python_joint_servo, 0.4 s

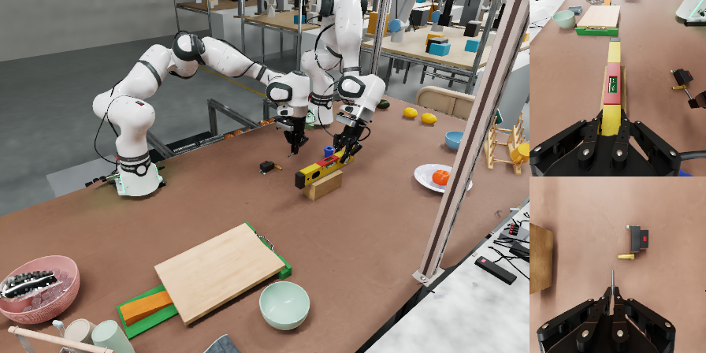R joints 113 57 -56 -90 48 117 128, 238 110 74, 2 -7 -100, -99 -13 -1, 10. L joints -27 17 -8 -130 -66 153 114, 460 153 118, 2 -57 -82, -100 -1 -2, 33. Camera 1270 -850 857, -67 51 -55, 61 79 -1
right.servo_j([1.966, 0.988, -0.972, -1.572, 0.840, 2.049, 2.235])
right.gripper.move(0.010)
left.servo_j([-0.465, 0.293, -0.140, -2.269, -1.158, 2.668, 1.998])
left.gripper.move(0.033)

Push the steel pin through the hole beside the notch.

right.servo_j([1.946, 0.923, -0.975, -1.632, 0.762, 2.094, 1.842])
right.gripper.move(0.000)
left.gripper.move(0.000)
